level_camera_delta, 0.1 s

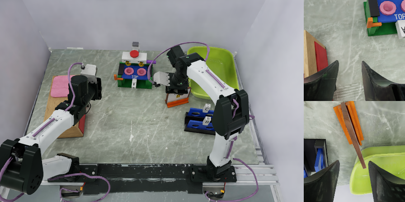R 164 799 543, -12 98 18, -4 -19 98, 49. L -229 786 534, 12 43 89, 99 1 -14, 40. Camera 946, 3 86 51, 100 -4 0

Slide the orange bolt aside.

R483481493511516516501 L524497541509501497501
